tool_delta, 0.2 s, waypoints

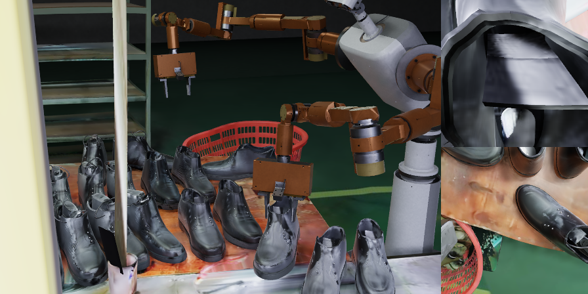R -165 535 2163, 7 99 -16, -89 -1 -45, 84. L 164 696 1429, -4 99 -17, -94 2 33, 65. Camera 847, 0 33 94, 100 0 0

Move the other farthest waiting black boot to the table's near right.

R500500500 L495505474498501505460
